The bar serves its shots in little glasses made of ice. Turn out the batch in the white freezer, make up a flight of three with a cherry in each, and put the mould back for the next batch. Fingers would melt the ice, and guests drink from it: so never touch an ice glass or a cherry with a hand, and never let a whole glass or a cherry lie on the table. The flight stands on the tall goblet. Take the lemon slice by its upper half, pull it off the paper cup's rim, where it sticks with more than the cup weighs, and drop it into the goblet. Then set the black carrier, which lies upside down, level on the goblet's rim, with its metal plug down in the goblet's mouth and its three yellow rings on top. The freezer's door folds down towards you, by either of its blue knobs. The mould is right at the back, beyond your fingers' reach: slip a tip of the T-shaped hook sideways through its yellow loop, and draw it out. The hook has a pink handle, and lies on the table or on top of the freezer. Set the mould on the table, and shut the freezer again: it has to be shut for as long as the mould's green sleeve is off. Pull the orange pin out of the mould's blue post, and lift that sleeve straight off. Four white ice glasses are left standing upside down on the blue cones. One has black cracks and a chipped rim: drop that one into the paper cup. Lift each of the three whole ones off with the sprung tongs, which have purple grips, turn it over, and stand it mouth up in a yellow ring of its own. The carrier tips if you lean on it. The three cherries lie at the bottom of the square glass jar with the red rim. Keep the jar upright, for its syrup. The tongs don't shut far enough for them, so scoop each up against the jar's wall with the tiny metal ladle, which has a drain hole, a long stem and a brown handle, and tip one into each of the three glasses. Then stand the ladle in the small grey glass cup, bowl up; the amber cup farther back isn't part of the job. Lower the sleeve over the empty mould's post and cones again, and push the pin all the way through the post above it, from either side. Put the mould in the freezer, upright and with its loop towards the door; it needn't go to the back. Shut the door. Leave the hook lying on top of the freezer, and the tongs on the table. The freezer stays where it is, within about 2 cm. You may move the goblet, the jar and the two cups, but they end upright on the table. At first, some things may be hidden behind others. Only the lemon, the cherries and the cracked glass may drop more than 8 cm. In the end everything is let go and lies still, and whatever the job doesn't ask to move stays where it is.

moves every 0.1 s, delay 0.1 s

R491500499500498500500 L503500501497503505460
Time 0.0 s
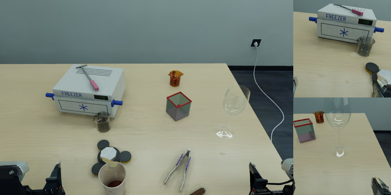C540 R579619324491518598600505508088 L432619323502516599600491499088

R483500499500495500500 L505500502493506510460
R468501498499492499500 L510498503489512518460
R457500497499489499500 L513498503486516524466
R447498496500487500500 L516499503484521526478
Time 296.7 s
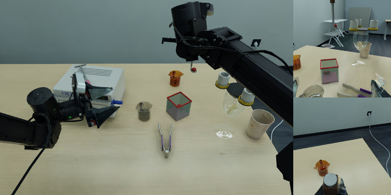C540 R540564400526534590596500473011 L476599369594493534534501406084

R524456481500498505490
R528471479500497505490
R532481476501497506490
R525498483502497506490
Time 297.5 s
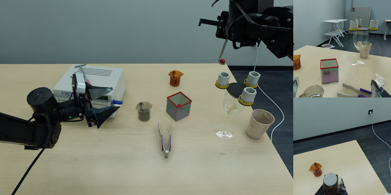C540 R558555389520535591596509475011 L476599369594493534534501406084

R500504499499500500490
R500501498
hold
hold
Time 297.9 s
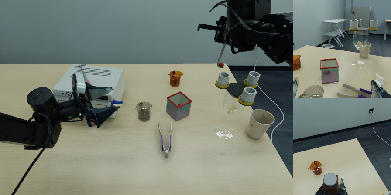C540 R558557389520536591596509475011 L476599369594493534534501406084

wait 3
R505502498502500505490
R510505497503499510490
R511506498505498515490
R513506499506499517490
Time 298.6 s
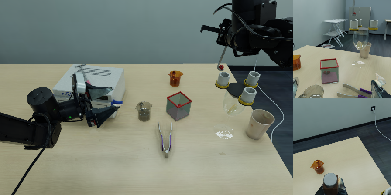C540 R561560387517536592595518475011 L476599369594493534534501406084

R512506499507499518490
R512506498507499519490
R512505498507498519490
R512503498507498520490
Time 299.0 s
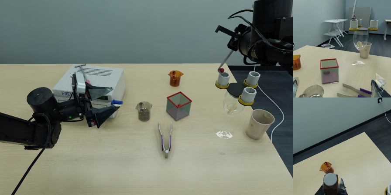C540 R567563386510533594588540476011 L476599369594493534534501406084

R512503498507498520490
R512504498507498520490
R511505498507498519490
R511505498507498519490
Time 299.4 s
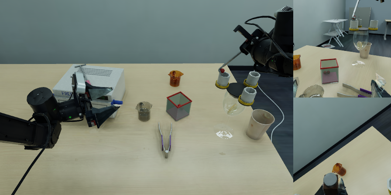C540 R573566385503529596575562479011 L476599369594493534534501406084

R510506498507498519490
R510506498507498520490
R508505499507498518490
R506504499506498515490
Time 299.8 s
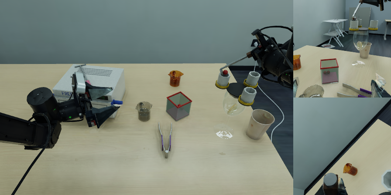C540 R578570383497523597558579483011 L476599369594493534534501406084

R502500500505498509490
R499498501503498504490
R498497501
R498498500
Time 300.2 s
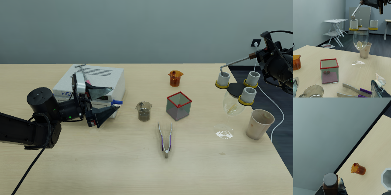C540 R579570383495520598552584486011 L476599369594493534534501406084

R499499500
R499499501
hold
R498499501
R498499501
R498499501
R498499501
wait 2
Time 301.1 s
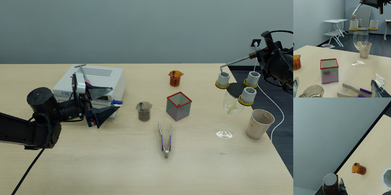C540 R579570383495519598552584486011 L476599369594493534534501406084

hold
hold
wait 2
R497493501499500497490
R494485502498500493490
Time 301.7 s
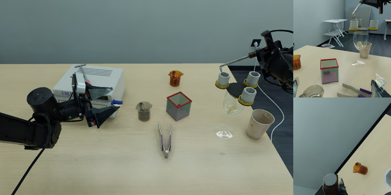C540 R579569383494519598552584487011 L476599369594493534534501406084

R489479503497501490490
R486479504495502488490
R474484512493503485490
R462489519491504483490
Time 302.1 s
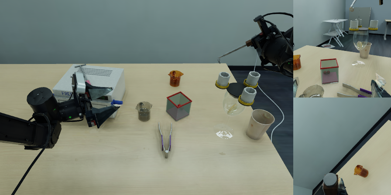C540 R572558386497521598563576485011 L476599369594493534534501406084

R450501524490504480490
R447511526489505478490
R449525525489505476490
R452534524490505475490
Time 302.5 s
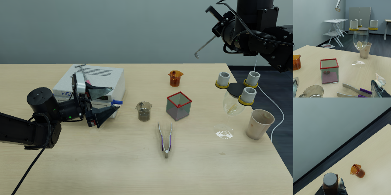C540 R549560397506531595580556477011 L476599369594493534534501406084

R459544521491504474490
R464550519491504473490
R472551515493503474490
R478550512494503474490
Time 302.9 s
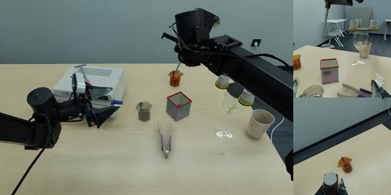C540 R532580405518537591593524472011 L476600369594493534534501406084

R488538508498503482490
R496531505500504488490
R502520502502504494490
R504516501502503497490
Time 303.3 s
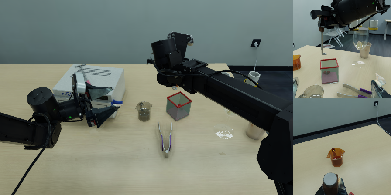C540 R528594407526535590595508470011 L476600369594493534534501406084

R503511499500501499490
R501505498498500500490
hold
hold
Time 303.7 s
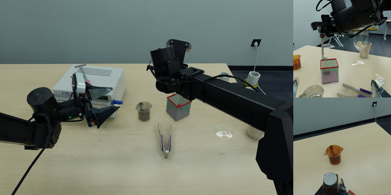C540 R527598407525535590595507471011 L476600369594493534534501406084

R501499499
R502499499
hold
hold
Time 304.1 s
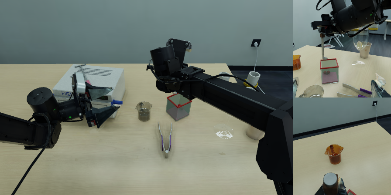C540 R527598407525536590595507470011 L476600369594493534534501406084

hold
R501510499500498500490
R501519499500495500490
R501530501501490502490
R501533502503486503490
R501528506504480503490
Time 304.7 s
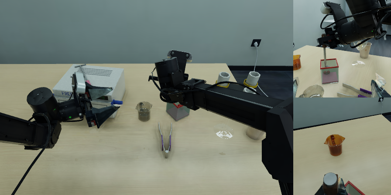C540 R529612406516538591598507480011 L476600369594493534534501406084

R499521510504474502490
R498510510504476501490
R497505508504481500490
R497504504503488500490
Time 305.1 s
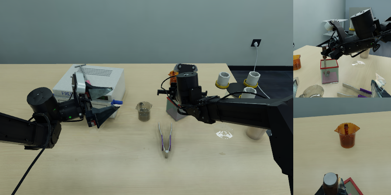C540 R531621409491537592599510506011 L476600369594493534534501406084

R494505501503493500490
R499505502502497500490
R502505503
R504503504
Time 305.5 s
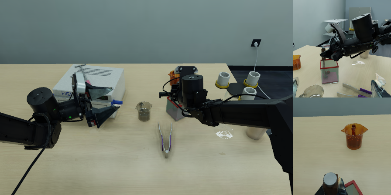C540 R530623410485536592599510512011 L476600369594493534534501406084

R507501505
R508501506
R507502506
R506501506
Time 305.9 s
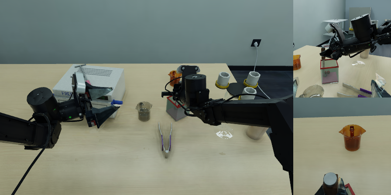C540 R532622412484535592599511513011 L476600369594493534534501406084

R505501505
R503502503
R500502501
R497499500500499497490
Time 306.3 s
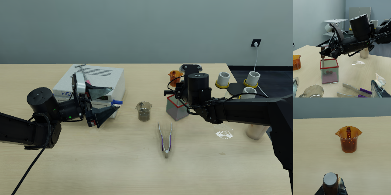C540 R534623413485535592599511512012 L476600369594493534534501406084

R495496499500499495490
R493493497500500494490
R493491496501501493490
R487488492501500493490
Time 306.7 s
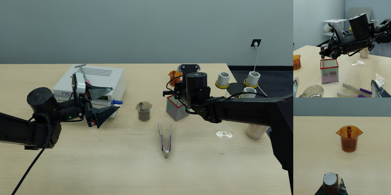C540 R533622412486536592599506513012 L476600369594493534534501406084

R484483489502500494490
R483480488502501494490
R484480488502501494490
R489474490502501494490
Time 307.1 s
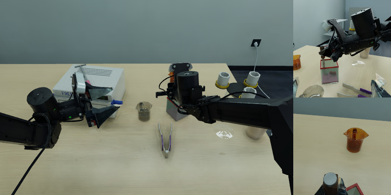C540 R526618408489536592599497513012 L476600369594493534534501406084

R492466493502501495490
R496455496502501496490
R499451498501501497490
R501460498500501497490
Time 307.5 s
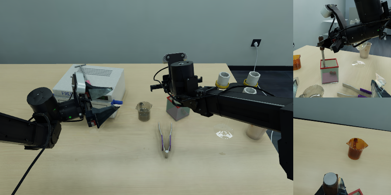C540 R523603406490535593599493513012 L476600369594493534534501406084

R501472497
R501488497
R501495498
R501496499
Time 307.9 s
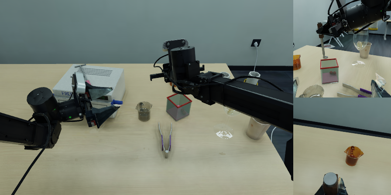C540 R523598406491536593599491513012 L476600369594493534534501406084

R501494500
R500494500
R501494500
R501495499
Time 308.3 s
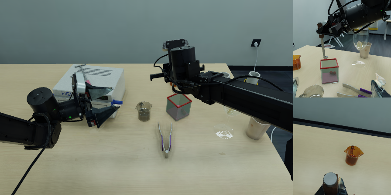C540 R523597406491536593599491513012 L476600369594493534534501406084

R501496499
R501496499
R500495499
R500495499
R501496499
R501496500
R501495500
R501495499
R500495499
R501496500
R501496500
R501495499
R501495499
R501495500
R501495500
R501496499
R501495499
R501495500
R504496499501505502490
R507496498501511504490
R513496496502521508490
R517498495502528512490
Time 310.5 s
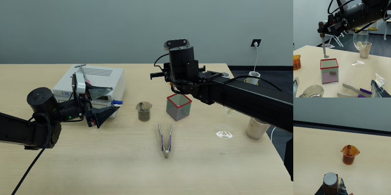C540 R525596405501535594600495500012 L476600369594493534534501406084

R517516495501525511490
R515531496500519509490
R510542497500510506490
R507544498501505505490
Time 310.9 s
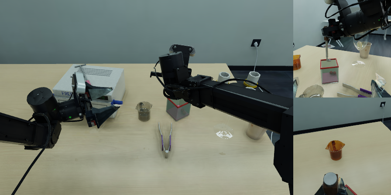C540 R530605403520537591597506477012 L476600369594493534534501406084

R507536496502502503490
R509529494503501502490
R507520495503501502490
R504512497
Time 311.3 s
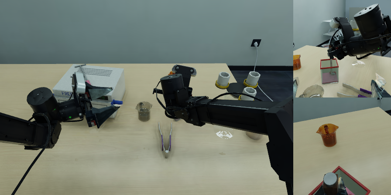C540 R533620401521537591596508475012 L476600369594493534534501406084

R501507500
R500508500
R502507502
R505506503
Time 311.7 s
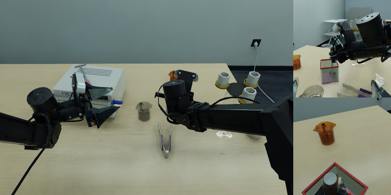C540 R533622401521535591596510475012 L476600369594493534534501406084

R507503504
R509502504
R509502504
R508501503
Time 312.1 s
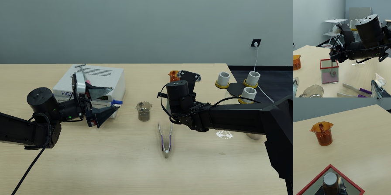C540 R536622402520535591596511474012 L476600369594493534534501406084

R508502502
R509502501
R509502501
R510502500
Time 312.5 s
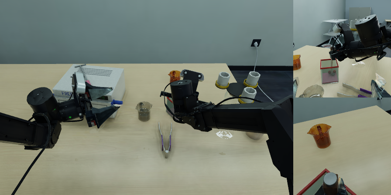C540 R539622404520534592596512475012 L476600369594493534534501406084

R506502499
R504502499
R499499499498499496490
R497496500497499494490
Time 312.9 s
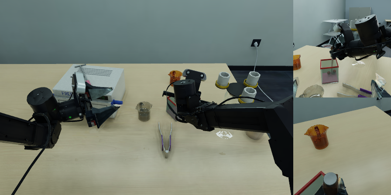C540 R540622404520535592596511475012 L476600369594493534534501406084

R494492501497500493490
R493489502498501493490
R488487502498501492490
R485487502497501490490
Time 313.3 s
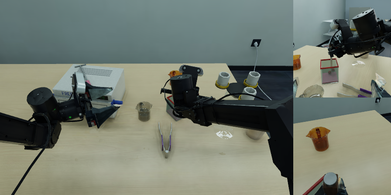C540 R538618405522535591597503475012 L476600369594493534534501406084

R488479501497501491490
R491473500497501492490
R497463499498501494490
R500457498498501494490
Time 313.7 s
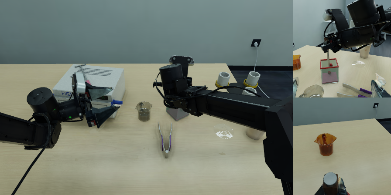C540 R532608406525535590597495475012 L476600369594493534534501406084

R502463498498501495490
R501468497499501497490
R501483497
R502494497
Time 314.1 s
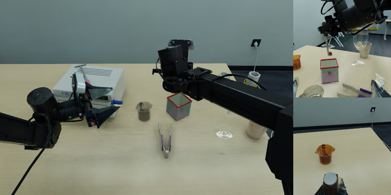C540 R532596406526535590597492475012 L476600369594493534534501406084

R502498498
R501497498
R502497498
R502497498
R501496498
R502496499
R502496499
R502496498
R501496498
R502496499
R502496499
R501496499
R501496498
R502496498
R502496499
R502496499
R502496499
R501496499
R502496499
R502496499
R502496499
R502496499
R502496499
R503487498
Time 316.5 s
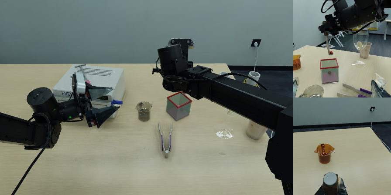C540 R532597406526536589596491475012 L476600369594493534534501406084

R504477497501501501490
R508459494501500502490
R512448492501500503490
R515444489501500504490
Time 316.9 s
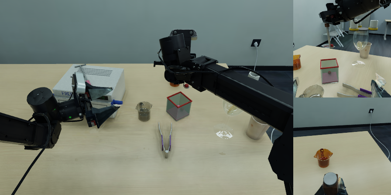C540 R534586405526535590596492475012 L476600369594493534534501406084

R518446488501500505490
R523451487500499504490
R526453486499498504490
R533457484499498504490
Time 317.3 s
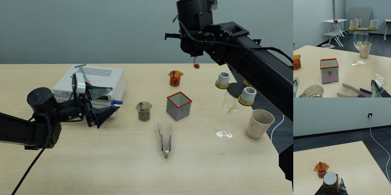C540 R543560400525534591597499474012 L476600369594493534534501406084

R538463482499499504490
R544477483499499504490
R549486483499498504490
R552495485501497504490
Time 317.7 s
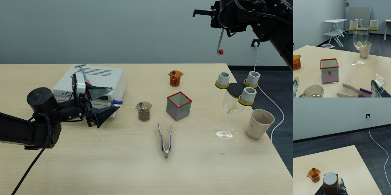C540 R562549394524536590596504473012 L476600369594493534534501406084

R551501488503497505490
R538507493504496504490
R527510497504496503490
R510513502504496502490
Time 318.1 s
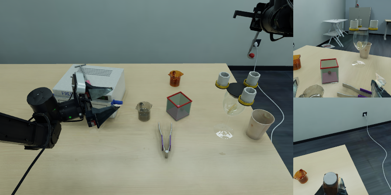C540 R581551389522534591596509473012 L476600369594493534534501406084

R499513504504496501490
R497511503501498501490
R498508501498500500490
R499505500
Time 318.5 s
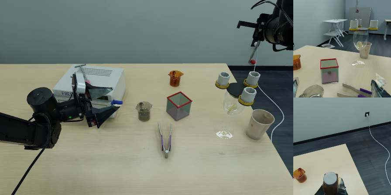C540 R582556389520534592596510475012 L476600369594493534534501406084

R499504500
R499502501
R499502502
R498502502
R498502502
R498502502
R499502502
R499503502
R498502502
R498502502
R499503502
R498503502
R498502502
R498502502
R499502502
R499502502
R498502502
R498502502
R498502502
R499502502
R499502501
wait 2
R504504500502499505490
R508508499503499510490
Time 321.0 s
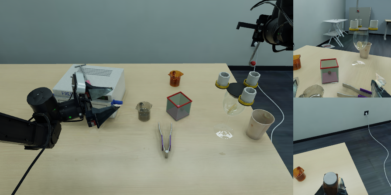C540 R582557389520535591596510475012 L476600369594493534534501406084

R512508497505499515490
R513505496506499517490
R513504496507499518490
R513504497507499519490
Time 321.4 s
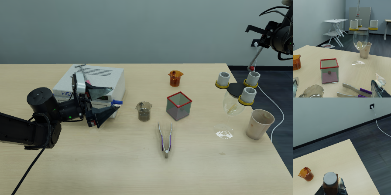C540 R587562388513535593592529476012 L476600369594493534534501406084

R513503497507499519490
R513503496507498519490
R513503496508498519490
R513502496508498519490
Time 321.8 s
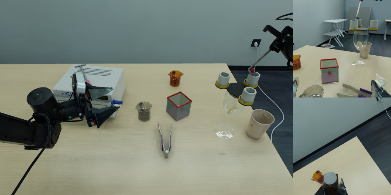C540 R594565386506531595583552477012 L476600369594493534534501406084

R512502497507498520490
R511503497507498520490
R510505496507498519490
R510505496507498519490
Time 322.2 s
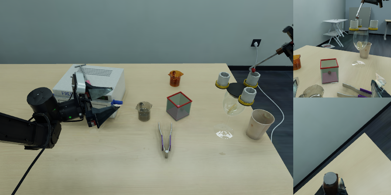C540 R599568385500526597567572481012 L476600369594493534534501406084

R509503497507499517490
R507502498507499515490
R502499498505498509490
R499496499503498504490
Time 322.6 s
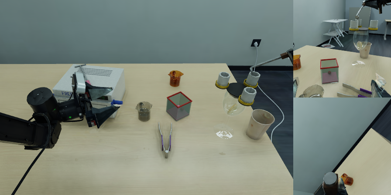C540 R603571384496521598552584485011 L476600369594493534534501406084

R498495499
R498497499
R499497499
R499497499
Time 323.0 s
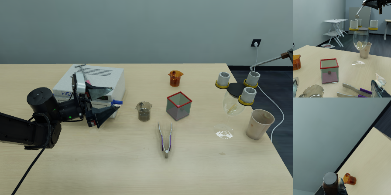C540 R603571384495520598552584486012 L476600369594493534534501406084

R499497499
R499497499
R498497499
R498497499
R499497499
R499498500
R499498500
R498497499
R498497499
R499498500
R499498500
R498498499
R499497499
R499498500
R499498499
R499497499
R499498500
R498498500
R498497499
R495490500500499497490
R492482501499499493490
R489476502498500490490
R487476503497501489490
R477478508494504490490
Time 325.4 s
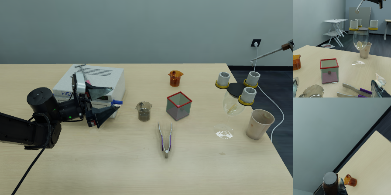C540 R599561385497520598559579486012 L476600369594493534534501406084

R466480512492506490490
R453485516490508489490
R448490519489510487490
R446502520489511485490
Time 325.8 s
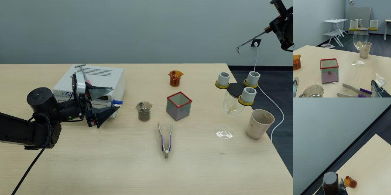C540 R580551391507528596568569475012 L476600369594493534534501406084

R446511520489511484490
R448521519489511483490
R449528518490510482490
R454536517491510480490
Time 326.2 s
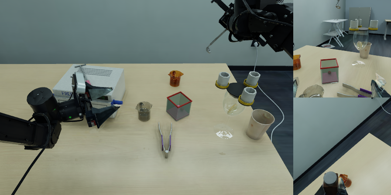C540 R557557399524535591577550460012 L476600369594493534534501406084

R457542516492509479490
R463548514493509479490
R467550513494509478490
R474548510497509479490
